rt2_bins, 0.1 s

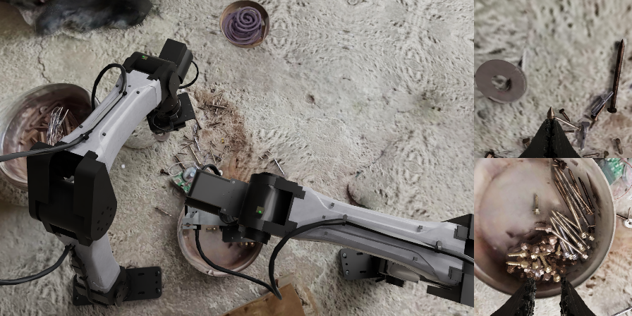R 126 35 138, 0 20 -98, 100 -6 -1, 20. L 361 153 47, -4 2 -100, 25 -97 -3, 3. Camera 85 27 794, 24 -2 -97, -9 -100 0

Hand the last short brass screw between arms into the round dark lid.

0 128 128 128 128 128 128 200 128 128 128 128 128 128 255
